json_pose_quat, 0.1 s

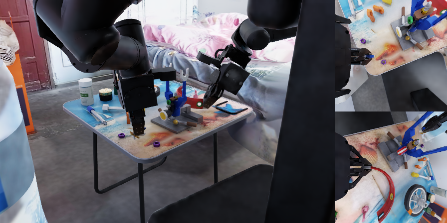R 337 -147 32, 26 43 -87, 86 -51 1, 7. L 304 196 54, -3 -10 -99, -92 39 -1, 8. Camera -349 657 461, 69 -61 -40, -66 -75 0
{"right": {"position": [0.337, -0.147, 0.032], "rotation": [0.126, -0.840, -0.477, -0.227], "gripper": 0.007}, "left": {"position": [0.304, 0.196, 0.054], "rotation": [0.041, 0.551, -0.833, 0.032], "gripper": 0.008}}

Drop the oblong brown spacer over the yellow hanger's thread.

{"right": {"position": [0.335, -0.147, 0.023], "rotation": [0.127, -0.840, -0.477, -0.225], "gripper": 0.000}, "left": {"rotation": [0.040, 0.551, -0.833, 0.033], "gripper": 0.000}}
